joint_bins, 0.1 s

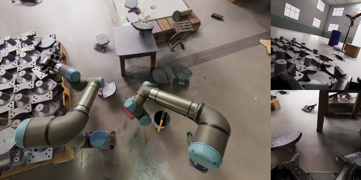R joints 148 -67 88 21 117 26, 327 167 183, 74 31 -60, 37 -93 -4, 87. L joints 93 -87 120 -200 -33 158, 490 769 444, 48 87 -11, 87 -45 20, 88. Camera -25 115 1107, 41 2 -91, 2 -100 -2

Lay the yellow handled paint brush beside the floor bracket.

128 127 128 131 128 131 255 128 128 128 128 128 128 255
